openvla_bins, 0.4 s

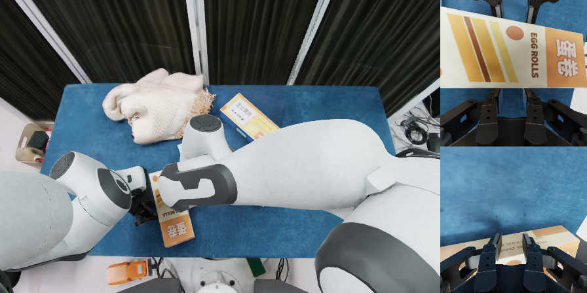R -94 159 831, -19 64 74, 26 76 -59, 30. L -202 192 822, 37 47 80, 30 76 -58, 30. Camera 874, 0 -37 -93

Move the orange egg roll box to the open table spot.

136 128 125 129 128 127 90 123 132 122 128 128 128 90
